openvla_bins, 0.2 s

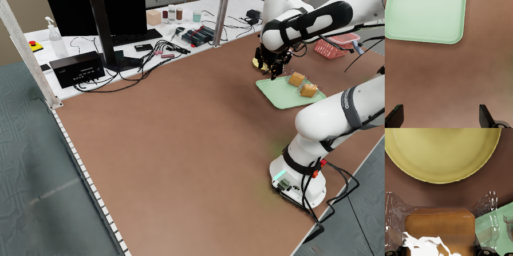R 509 -376 1312, -8 65 76, 99 10 2, 69. L 335 -245 949, 19 54 82, 42 71 -57, 89. Camera 767, 10 -66 -75

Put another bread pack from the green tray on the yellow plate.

125 108 153 125 162 166 199 128 128 128 128 128 128 255
